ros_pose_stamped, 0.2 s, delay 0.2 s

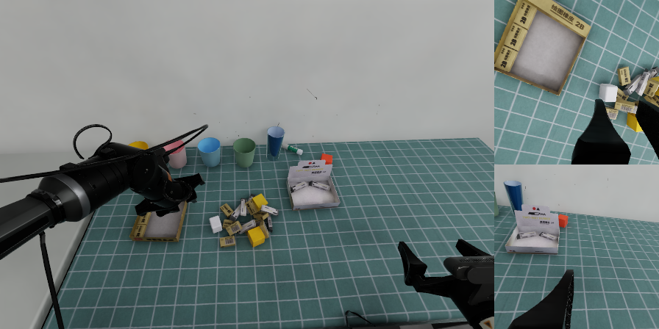R 177 -318 177, 93 -10 -35, -5 -99 15, 100. L 310 186 154, 32 -15 -93, 36 -89 27, 38. Camera 25 49 603, 66 -3 -75, -3 -100 1
right_pose: {position: {x: 0.1770, y: -0.3184, z: 0.1775}, orientation: {x: 0.821, y: 0.022, z: 0.565, w: 0.075}}
right_gripper: {position: 0.0998}
left_pose: {position: {x: 0.3103, y: 0.1858, z: 0.1535}, orientation: {x: 0.962, y: 0.205, z: 0.144, w: 0.108}}
left_gripper: {position: 0.0385}

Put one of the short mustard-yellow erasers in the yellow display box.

left_pose: {position: {x: 0.3451, y: 0.1488, z: 0.1250}, orientation: {x: 0.961, y: 0.255, z: 0.081, w: 0.076}}
left_gripper: {position: 0.0380}
